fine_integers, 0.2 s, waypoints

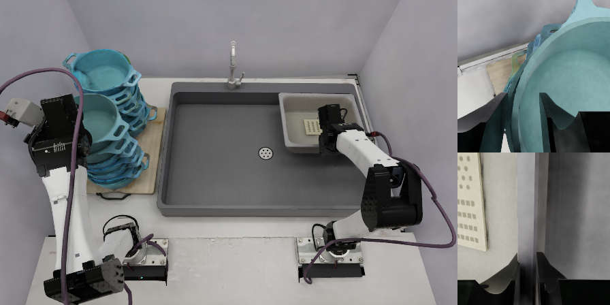R 333 -328 102, 35 -45 -82, -92 -1 -39, 13. L 213 449 325, 42 73 -53, 91 -37 20, 31. Camera -190 30 975, 50 -2 -87, -1 -100 2
33291,-32822,10242,19956,-21843,9238,1278,21255,44937,32548,-19653,-14824,-12508,3054

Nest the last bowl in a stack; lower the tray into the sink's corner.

34174,-33010,8152,19883,-21914,9587,0,20982,44963,32054,-19706,-14734,-12207,3318
